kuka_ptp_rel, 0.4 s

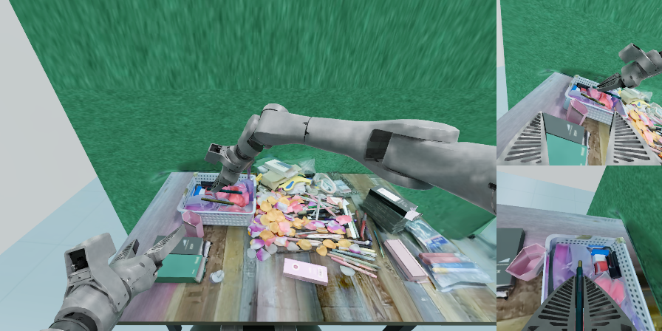R joints 6 -15 -84 -76 37 -48 30, 481 165 147, 28 49 -82, 96 -14 25, 11. L joints 142 -16 -9 -167 -17 31 -11, 207 256 214, 92 -1 -39, 12 -95 30, 119. Base. Camera -117 25 639, 84 1 -54, 1 -100 0

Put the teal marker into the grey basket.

R: PTP_REL {A1 -2.64, A2 4.15, A3 0.14, A4 5.49, A5 -2.21, A6 2.06, A7 0.28}
R: GRIP(5.1)
